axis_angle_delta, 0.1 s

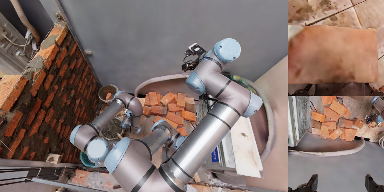R 372 -292 1044, 50 -1 -87, -1 100 -1, 88. L 492 129 14, 25 1 -97, 74 -65 18, 88. Camera -108 -19 1615, 49 0 -87, -2 -100 -1

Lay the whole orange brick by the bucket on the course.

right gripper: 8.8
left position: 2.1 1.4 0.1; rotation: 0.06 -0.19 0.98 2.5
